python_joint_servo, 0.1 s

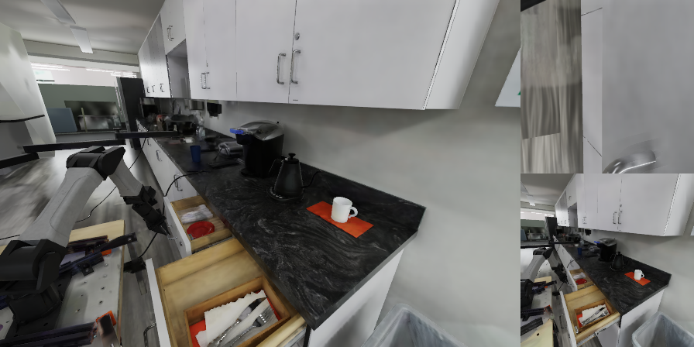R joints 63 150 88 -9 18 -34, 280 375 64, 43 14 -89, 90 3 44, 6. Camera 230 -480 664, 51 78 -36, 84 -54 3
arm.servo_j([1.095, 2.614, 1.542, -0.151, 0.321, -0.598])
arm.gripper.move(0.006)

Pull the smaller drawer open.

arm.servo_j([1.237, 2.543, 1.409, -0.182, 0.292, -0.424])
arm.gripper.move(0.000)
